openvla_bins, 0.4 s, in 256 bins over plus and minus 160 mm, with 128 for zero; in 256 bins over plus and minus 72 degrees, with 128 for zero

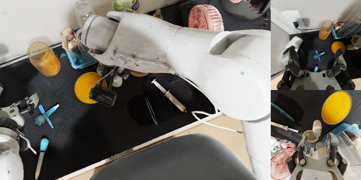R -62 -56 818, -1 26 96, -93 -36 9, 66. L -325 14 705, -17 -63 76, 97 -23 2, 120. Camera 887, 0 -25 -97

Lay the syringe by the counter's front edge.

186 147 114 128 117 85 93 128 128 128 128 128 128 255
